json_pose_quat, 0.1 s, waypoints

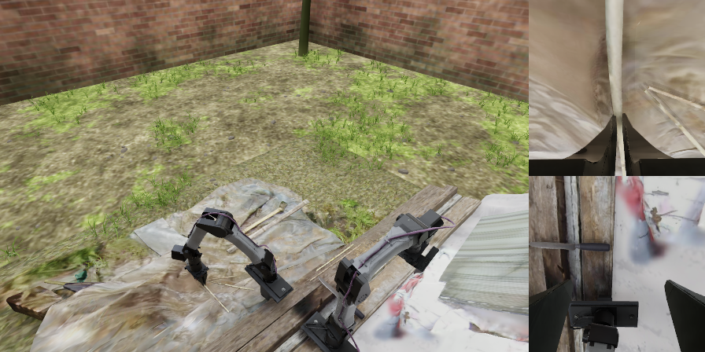R 275 -229 413, 45 0 -90, 0 -100 0, 87. L -213 434 -5, -1 -3 -100, 100 2 -1, 5. Camera -523 -376 1310, 52 59 -62, 75 -66 0
{"right": {"position": [0.275, -0.229, 0.413], "rotation": [0.000, 0.973, -0.001, 0.229], "gripper": 0.087}, "left": {"position": [-0.213, 0.434, -0.005], "rotation": [0.007, 0.701, 0.713, -0.014], "gripper": 0.005}}

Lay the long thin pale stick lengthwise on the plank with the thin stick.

{"right": {"rotation": [0.000, 0.973, -0.001, 0.230]}, "left": {"position": [-0.214, 0.435, -0.002], "rotation": [0.001, 0.699, 0.715, -0.015], "gripper": 0.000}}
